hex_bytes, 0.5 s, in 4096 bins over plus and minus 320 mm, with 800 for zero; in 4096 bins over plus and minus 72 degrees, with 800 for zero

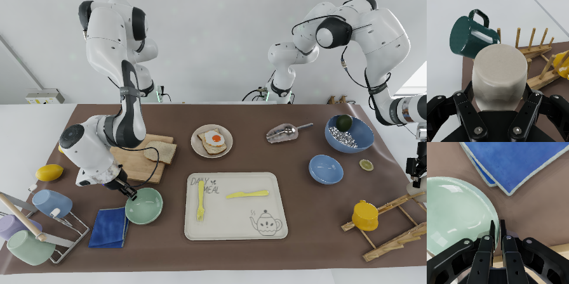R -297 748 284, 17 98 -11, -82 20 54, 9. L 767 665 289, -12 57 -81, -99 -2 13, 75. Camera 795, 1 81 59, 100 -1 0

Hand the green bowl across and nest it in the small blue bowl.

76A7716327FD7F37A8FFF7FF80674E8018017FC001
